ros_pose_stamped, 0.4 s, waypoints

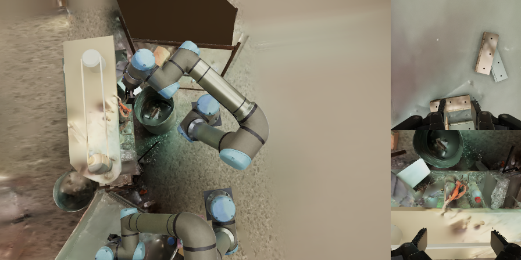R 375 -321 891, 45 4 -89, -1 100 4, 88. L 527 371 542, 0 0 -100, 79 -62 -1, 37. Camera 112 84 2060, -2 -16 -99, -99 13 0
right_pose: {position: {x: 0.3753, y: -0.3207, z: 0.8906}, orientation: {x: 0.000, y: 0.972, z: 0.022, w: 0.234}}
right_gripper: {position: 0.0876}
left_pose: {position: {x: 0.5274, y: 0.3711, z: 0.5424}, orientation: {x: -0.899, y: -0.438, z: 0.001, w: 0.003}}
left_gripper: {position: 0.0374}

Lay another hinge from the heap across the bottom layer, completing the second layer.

left_pose: {position: {x: 0.6205, y: 0.4007, z: 0.5408}, orientation: {x: -0.946, y: -0.325, z: 0.001, w: 0.007}}
